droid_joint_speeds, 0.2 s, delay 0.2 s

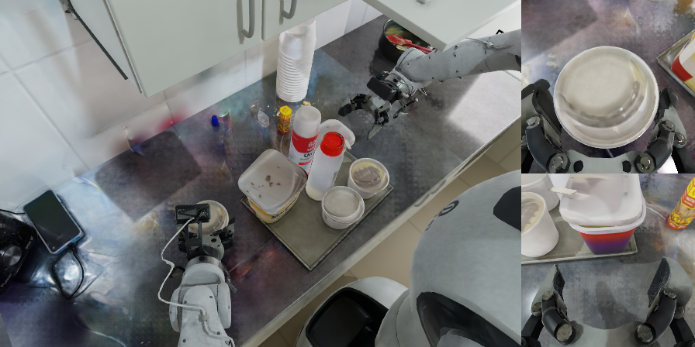R joints 20 -34 -58 -70 -52 -48 -58, 432 -263 65, 11 92 -37, 99 -12 0, 108. L joints 64 -28 -48 -104 32 -7 -14, 490 218 52, 70 -55 -46, -62 -79 0, 110. Camera 169 358 820, 37 -37 -85, -69 -72 1

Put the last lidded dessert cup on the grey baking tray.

[0.00, 0.00, 0.00, 0.00, 0.00, 0.00, 0.00, 0.10, -0.03, 0.09, -0.05, -0.13, -0.11, 0.03, -0.12, 0.15]
